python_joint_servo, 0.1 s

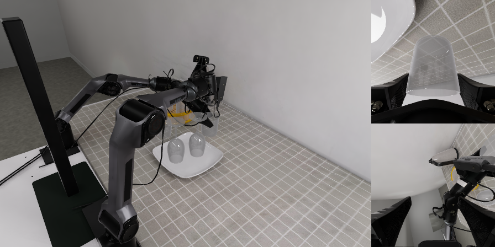R joints 12 103 -94 75 46 17, 461 -35 329, 49 83 -26, -29 -13 -95, 99. L joints -29 140 -125 -16 37 21, 555 -27 95, 52 -46 -72, 64 77 -2, 80. Camera -98 -715 684, 50 67 -54, 80 -60 1
right.servo_j([0.217, 1.798, -1.645, 1.310, 0.810, 0.301])
right.gripper.move(0.099)
left.servo_j([-0.499, 2.440, -2.182, -0.279, 0.640, 0.374])
left.gripper.move(0.080)

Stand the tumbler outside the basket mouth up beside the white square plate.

right.servo_j([0.224, 1.819, -1.662, 1.296, 0.811, 0.275])
right.gripper.move(0.100)
left.servo_j([-0.498, 2.454, -2.166, -0.283, 0.605, 0.403])
left.gripper.move(0.074)
